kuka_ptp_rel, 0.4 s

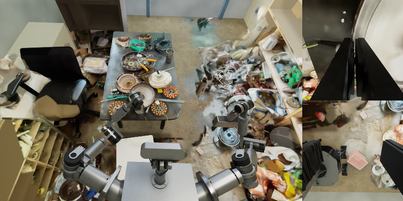R joints 152 -46 -70 -101 52 147 26, 345 -441 108, -1 2 -100, 0 -100 -2, 72. L joints 1 94 -68 -67 -22 106 -148, 521 111 73, 23 -17 -96, 97 9 22, 2. Camera -98 46 1202, 52 0 -86, 3 -100 2

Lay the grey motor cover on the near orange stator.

L: PTP_REL {A1 -1.97, A2 1.02, A3 0.88, A4 2.46, A5 -1.19, A6 1.12, A7 2.51}
L: GRIP(0.0)
